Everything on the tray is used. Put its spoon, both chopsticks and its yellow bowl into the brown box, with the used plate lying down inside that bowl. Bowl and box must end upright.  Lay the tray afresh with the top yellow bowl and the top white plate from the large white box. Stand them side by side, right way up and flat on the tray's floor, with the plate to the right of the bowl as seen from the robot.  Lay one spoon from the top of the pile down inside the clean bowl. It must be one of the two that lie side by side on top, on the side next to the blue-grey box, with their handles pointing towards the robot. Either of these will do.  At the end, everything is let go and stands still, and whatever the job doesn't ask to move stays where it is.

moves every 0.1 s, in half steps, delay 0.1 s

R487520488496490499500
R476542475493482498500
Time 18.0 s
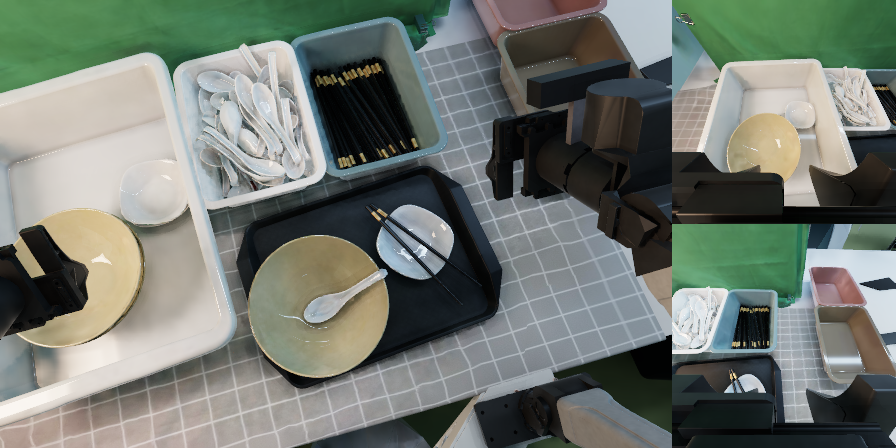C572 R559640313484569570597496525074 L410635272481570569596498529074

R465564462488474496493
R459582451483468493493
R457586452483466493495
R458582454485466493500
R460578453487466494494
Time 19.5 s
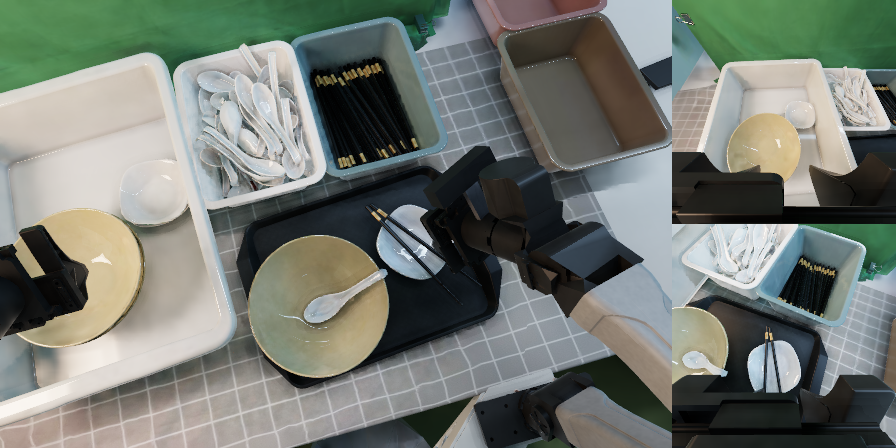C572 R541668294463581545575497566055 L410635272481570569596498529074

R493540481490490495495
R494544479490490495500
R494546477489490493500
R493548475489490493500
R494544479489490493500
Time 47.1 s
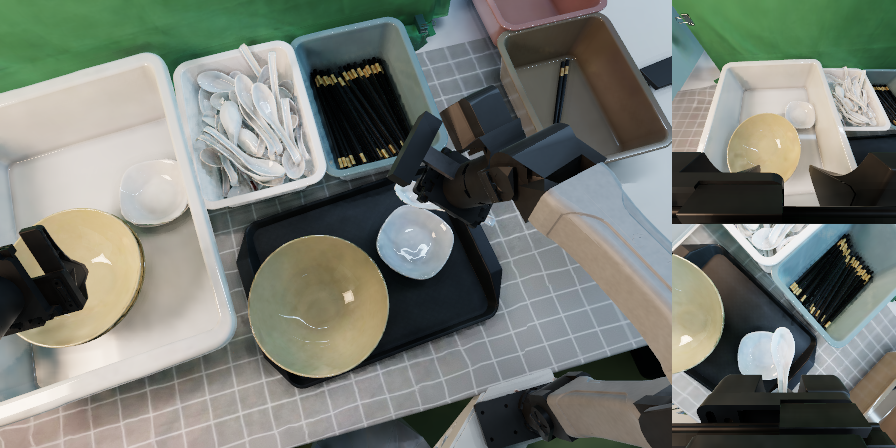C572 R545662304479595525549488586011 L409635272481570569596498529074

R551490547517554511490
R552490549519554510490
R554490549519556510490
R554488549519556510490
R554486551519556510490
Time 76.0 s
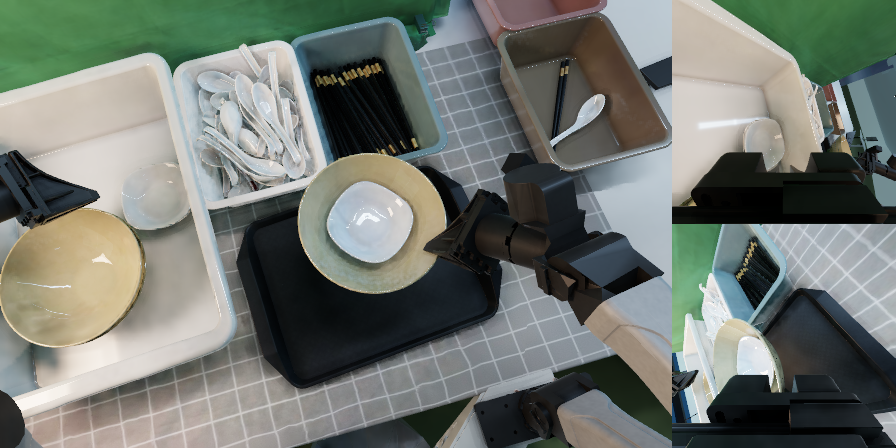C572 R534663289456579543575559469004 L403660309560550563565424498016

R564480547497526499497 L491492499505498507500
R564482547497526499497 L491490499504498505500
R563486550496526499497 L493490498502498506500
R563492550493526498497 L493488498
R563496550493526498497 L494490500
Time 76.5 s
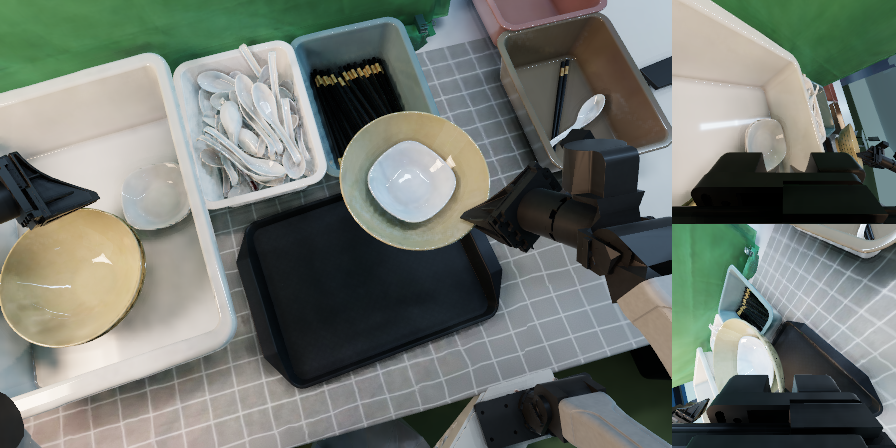C572 R547657300465578552567560456004 L403661309559550563566425498016

R564496549493526498497 L496492499
R565496551493526498497 L496496499
R568496552495528498497
R568498554495528498497
R571500555495530498497
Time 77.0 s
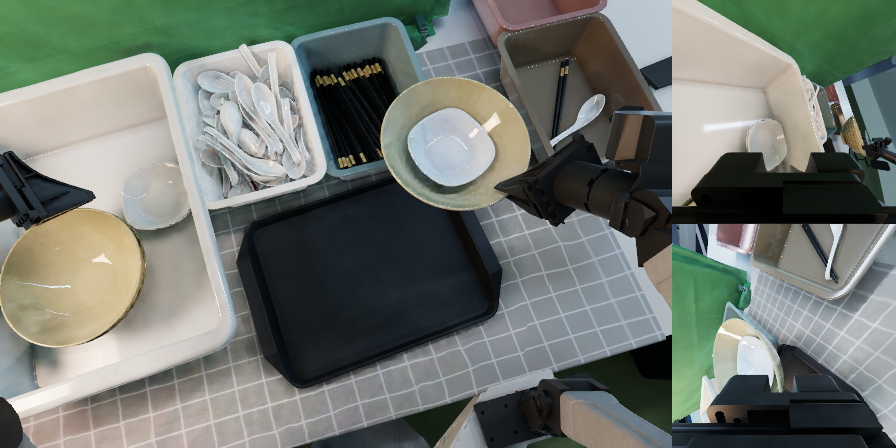C572 R561653311475578557558560444004 L402660309557551564568427498016

R572502557493532498497
R574502558493534498497
R576504558493534498497
R578506557495534498497
R579510559495532498497
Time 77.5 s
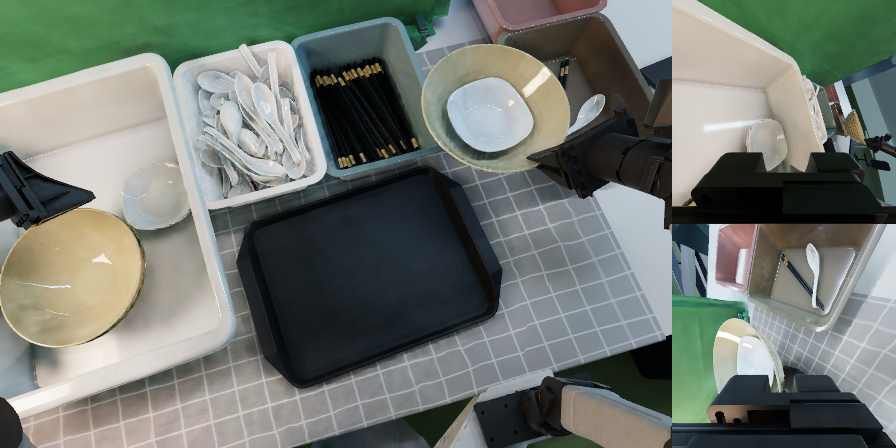C572 R573651322485578560547559435004 L402660309557551564568427497016

R579512559495532498497
R580512563495532498497
R582510562497534497497
R582510562497534497497
R584510561497534497497
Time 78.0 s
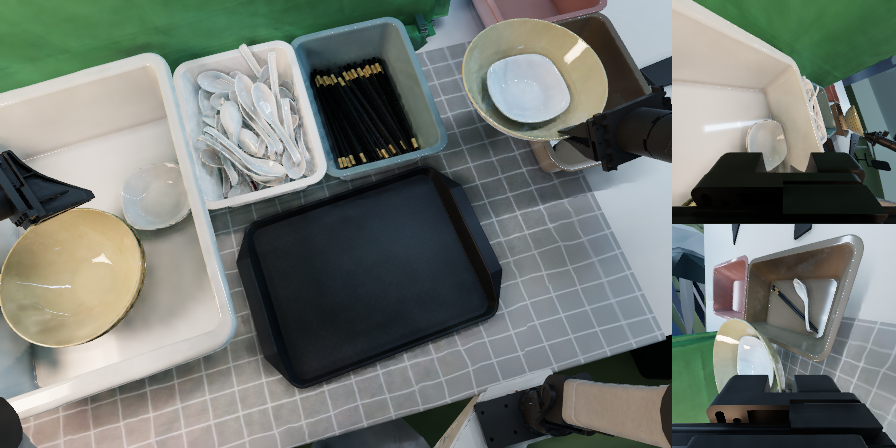C572 R586651332495579561536558427004 L402659309557551564568427497016

R584514561497532497497
R584518561497532497497
R582530557497528497497
R579536554497526497497
R561534540497520497497
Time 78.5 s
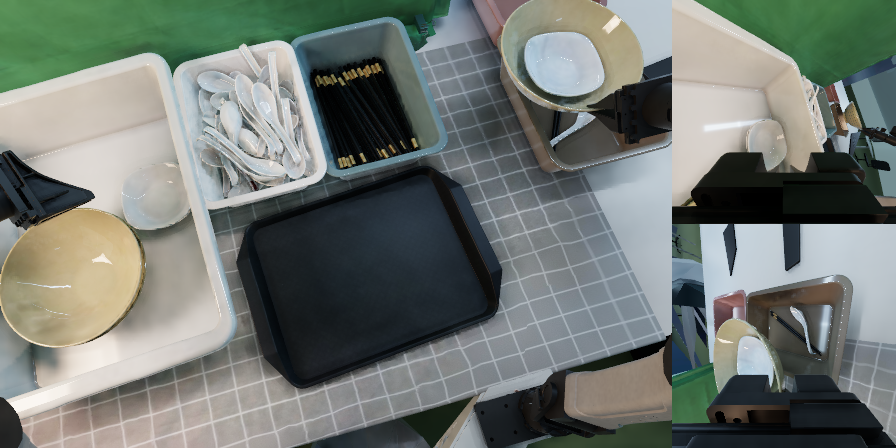C572 R599653343504580560526557422004 L402659309557551564568427497016

R553534536499514496497
R547530536502510495497
R546528539504508494497
R544528539504508494497
R540524534504506494497
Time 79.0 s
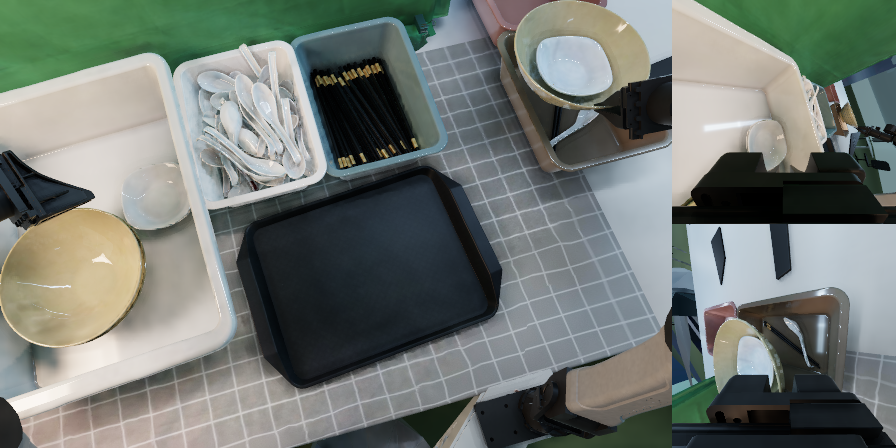C572 R604658346506581558522555420004 L402659309557551564568427497016

R535520532504506494497
R534516528504504494497
R534516528504504494497
R534516528504504494497
R531520527505504496497
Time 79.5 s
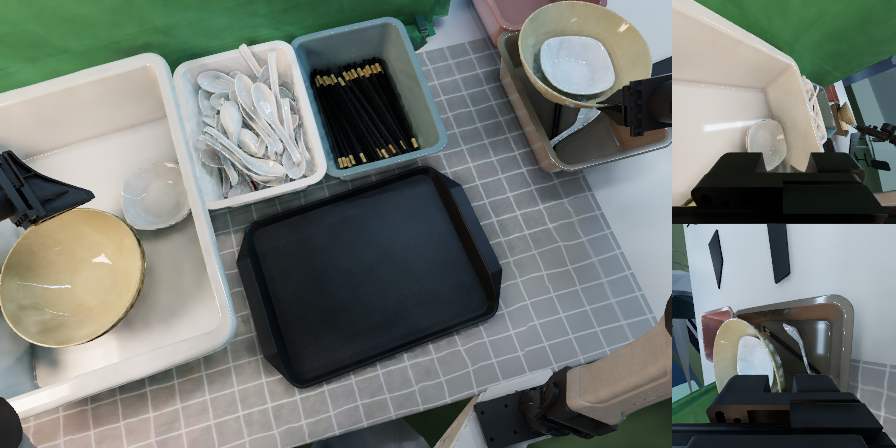C572 R608661349507581558521555419004 L402659309557551564568427497016

R527518522505504496497
R522514520505502496497
R519510518505502496497
R516510515
R516512515
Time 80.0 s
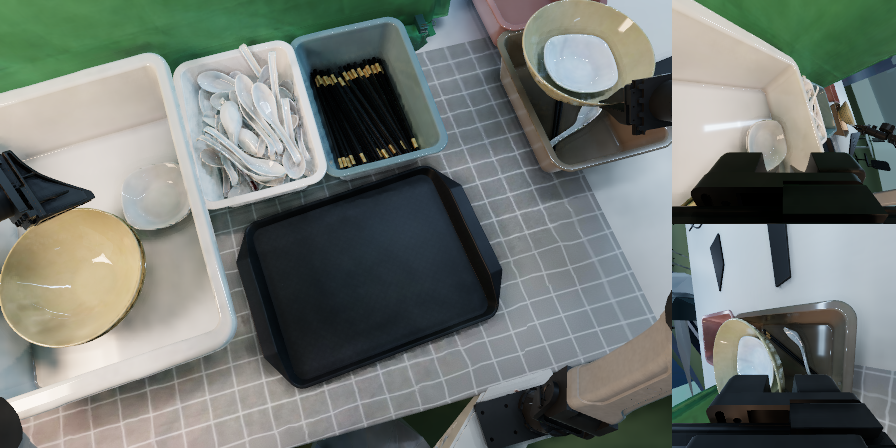C572 R609662350507581558521556420004 L402659309557551564568427497016

R516512514
R515512512
R511508507
R508504504
hold
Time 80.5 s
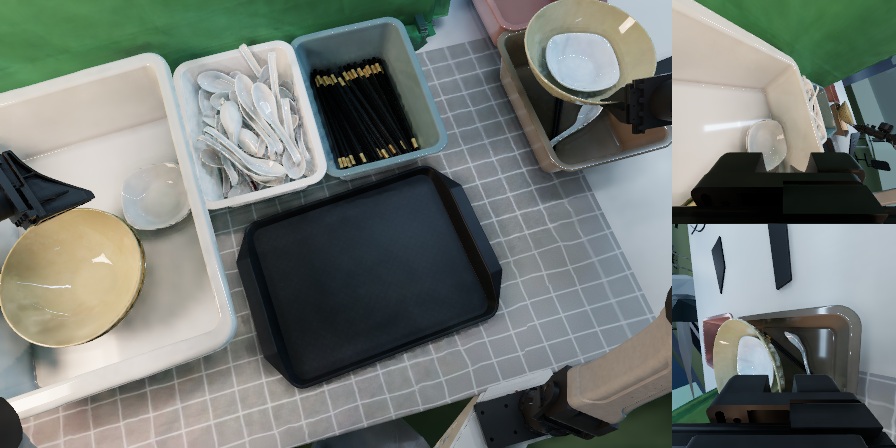C572 R611664352508580559521557420004 L402659309557551564568427497016

hold
hold
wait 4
R504516494 L496518518
R507534491497500499497 L490536538497500499500
R510550488 L486552554496502499500
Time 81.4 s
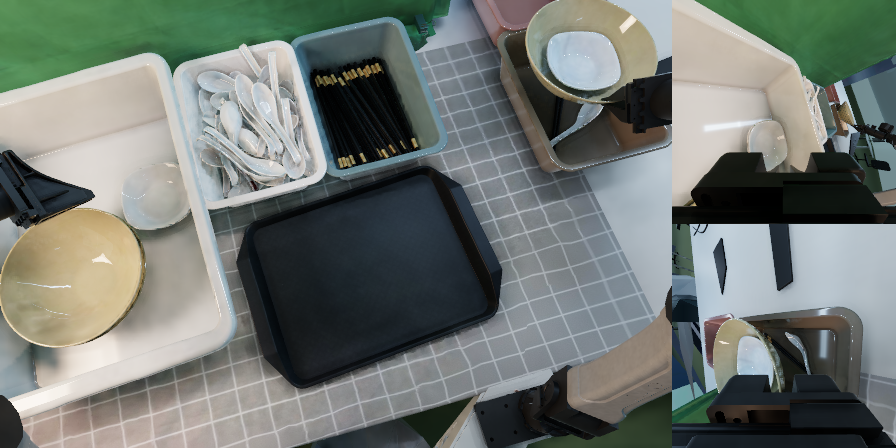C572 R611663353509579560522558421004 L401660310557551564568427497016

R511564483 L483562559495500498500
R507566483494500500497 L490560555493502498500
R503556486 L495552544491500499500
R499540492 L498532530493500498500
R498530494 L500530517493498498500
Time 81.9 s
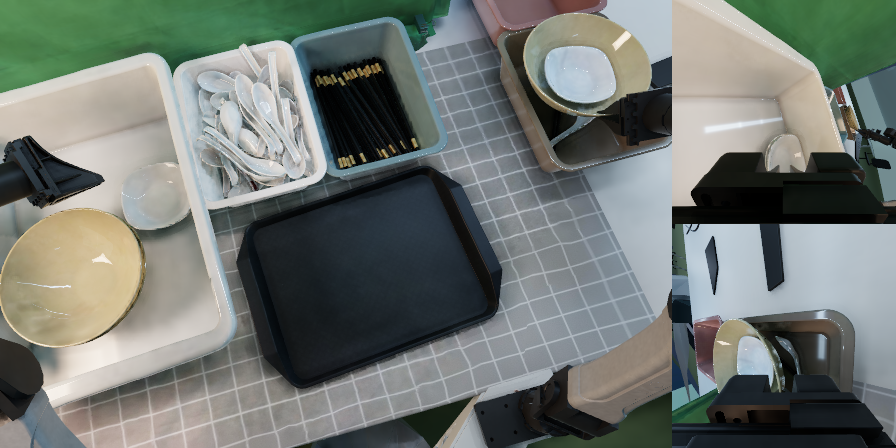C572 R613671351510580559522556420004 L397672322559551563568427497016

R499528496 L500528513493498498500
R498528494 L500528511493498498500
R497534491 L501530508493498498500
R496538489494500502497 L505530502493498498500
R495538487494500502497 L506528500493498498500
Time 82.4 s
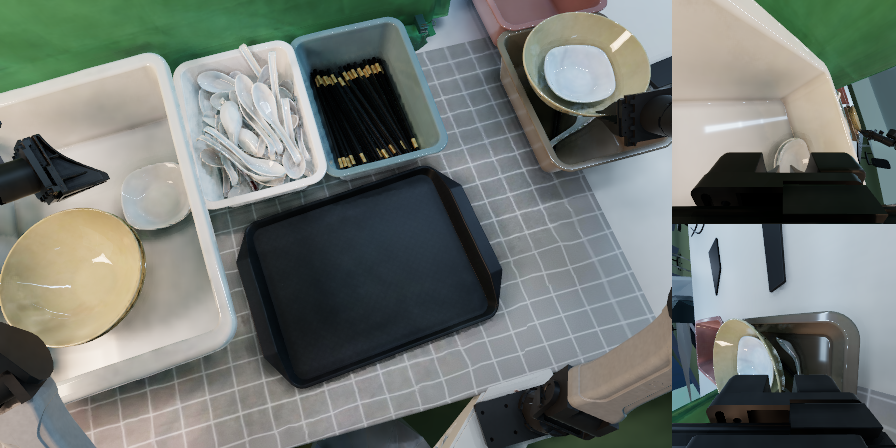C572 R614673352510579561523558422004 L396678324559552562567426497016

R495534487494500502497 L506522500494498500500
R495528487494500502497 L506526500494498500500
R496524489 L506534500494498500500
R496522489 L506538500494498500500
R496522489 L504538501496498499500
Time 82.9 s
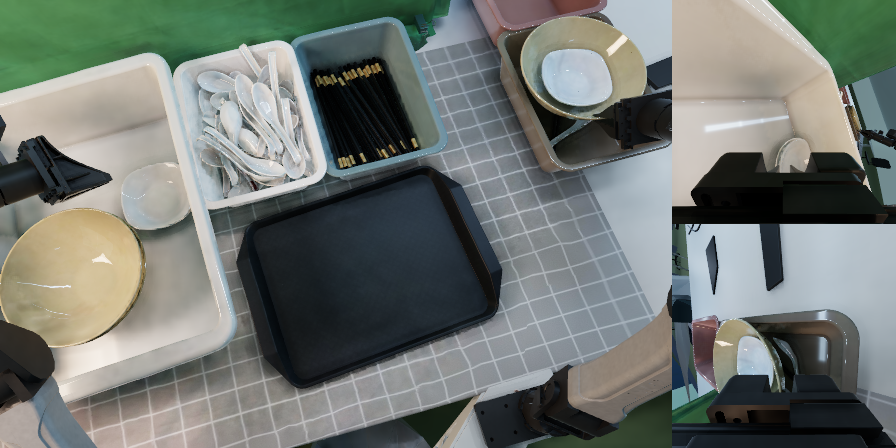C572 R614675351510579560523557421004 L397679324559552562567426498016

R497516491 L504530501
R499510496 L503524501
R499504498498500501517 L504518501
R499504498498500501517 L503514501
R499504496498500501515 L504514499495498498500
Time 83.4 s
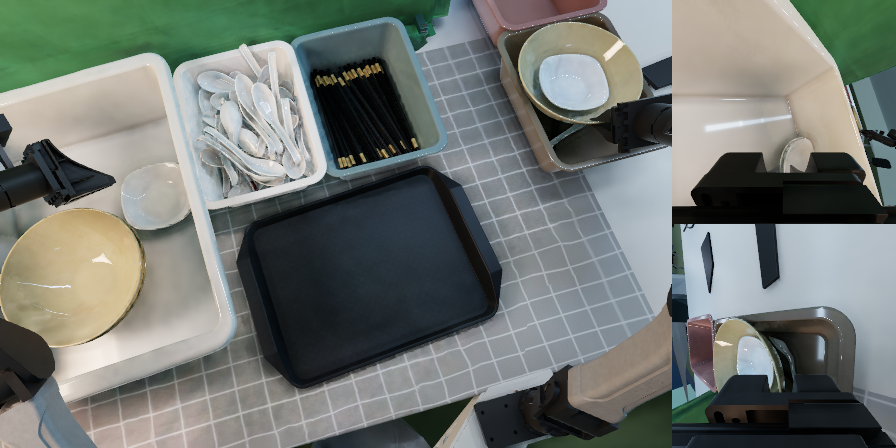C572 R614675352510578562523559422023 L397681325559552562568426497016

R497512486492500503500 L504516499493496498500
R496516482491500503500 L504514499495498498500
R494514483491500503500 L504512499
R494514483491500503500 L502506499
R495514485491500503500
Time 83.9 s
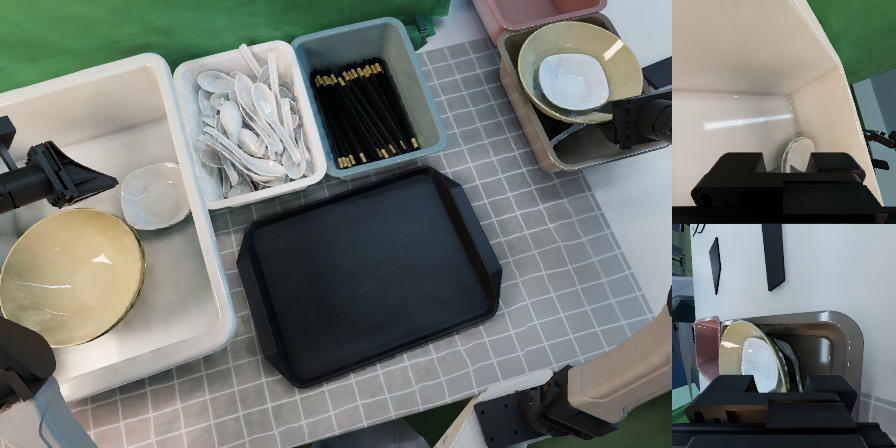C572 R614675352510578562523559422020 L397683324559553561567426499016

R495512487492500503500
R497508492
R499506496
hold
hold
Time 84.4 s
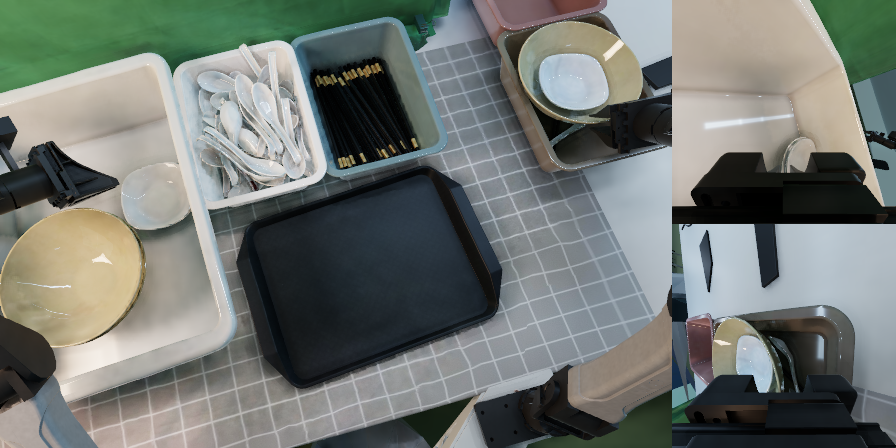C572 R613677350509580559522556420020 L397683324559553561567426500016

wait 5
L503500501
L504502501
L507500502
L510498505501502502500
L513490506
L513490508
